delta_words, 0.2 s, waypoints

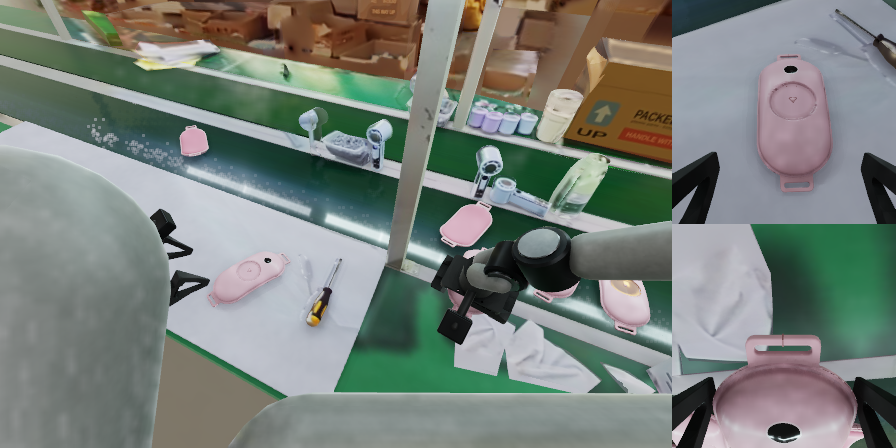R 251 557 342, 16 96 21, -81 1 58, 86. L -275 512 389, 65 60 47, 58 0 -81, 89. Base. Camera 630, 0 71 70, 100 0 0

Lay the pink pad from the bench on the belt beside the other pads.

R right 12 down 1 away 12 tipnear 1 close 21 L right 0 open 1 B500500500
